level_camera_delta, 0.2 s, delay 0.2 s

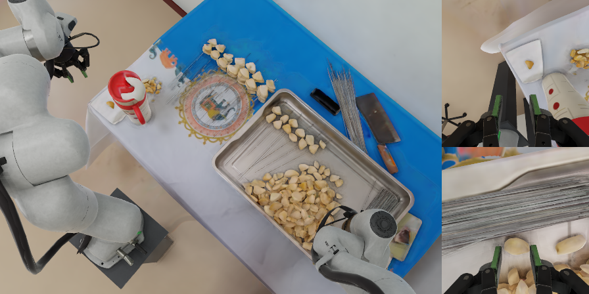R 401 1338 68, 0 100 -1, -78 -1 -62, 42. L -460 1166 554, 7 98 -16, 92 0 39, 41. Camera 1363, 0 97 26, 100 0 0

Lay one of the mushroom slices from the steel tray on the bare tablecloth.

R500505500500500500501 L500500500500500500501
